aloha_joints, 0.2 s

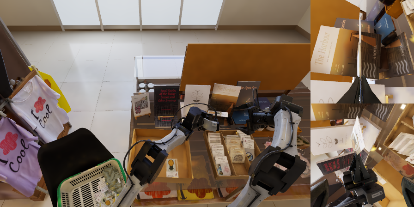R joints -35 116 116 -76 -46 39, 417 -375 239, 55 50 -67, -70 -17 -70, 93. L joints -43 145 118 14 15 69, 494 -286 163, 51 -83 -22, -46 -5 -89, 3. Camera -51 53 876, 67 -4 -74, -4 -100 2
[-0.743, 2.539, 2.056, 0.249, 0.263, 1.207, 0.03, -0.613, 2.021, 2.023, -1.334, -0.808, 0.673, 0.95]

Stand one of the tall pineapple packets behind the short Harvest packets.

[-0.724, 2.501, 2.006, 0.484, 0.340, 1.253, 0.00, -0.651, 1.961, 2.012, -1.406, -0.959, 0.868, 0.96]
